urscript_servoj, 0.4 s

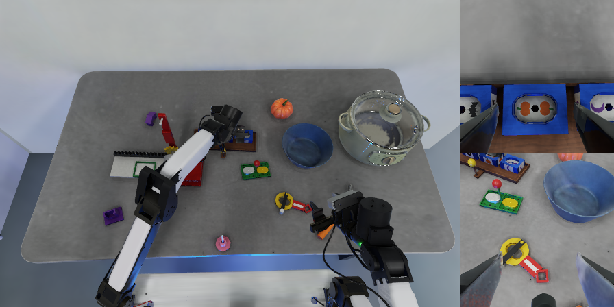R joints 1 34 36 -40 -14 -13, 237 -258 179, 72 26 -64, 34 -94 1, 64. L joints -33 146 132 -43 -16 -23, 546 6 37, 53 -5 -84, -8 -100 1, 67. Camera -2 3 914, 47 -1 -88, -3 -100 0
servoj([0.0234, 0.6019, 0.6217, -0.6971, -0.2511, -0.2299]) # right
rq_move(68) # right
servoj([-0.5684, 2.5405, 2.3003, -0.7549, -0.2782, -0.4072]) # left
rq_move(60) # left

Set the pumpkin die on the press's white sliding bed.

rq_move(67) # right
servoj([-0.5650, 2.5438, 2.2666, -0.7104, -0.2743, -0.4051]) # left
rq_move(73) # left
